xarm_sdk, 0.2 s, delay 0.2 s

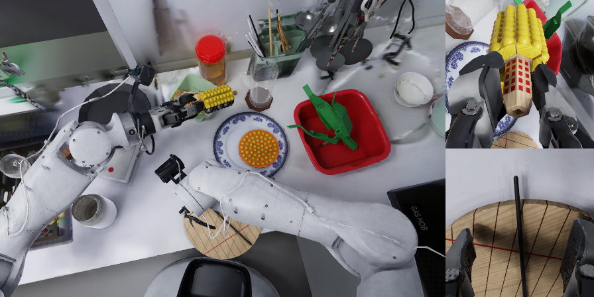R 348 77 19, 7 12 -99, 81 -59 -1, 75. L 529 107 211, 58 -79 -20, -43 -51 75, 22. Camera 218 -6 841, 32 5 -95, 16 -99 0
right.set_servo_cartesian([348.2, 77.2, 18.8, -179.3, -8.2, 54.0])
right.set_gripper_position(533)
left.set_servo_cartesian([529.3, 107.0, 211.1, 105.0, -39.1, 26.9])
left.set_gripper_position(153)

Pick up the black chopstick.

right.set_servo_cartesian([347.7, 76.5, 14.3, -179.2, -8.0, 53.9])
right.set_gripper_position(534)
left.set_servo_cartesian([529.3, 106.9, 211.1, 105.1, -39.0, 26.8])
left.set_gripper_position(0)
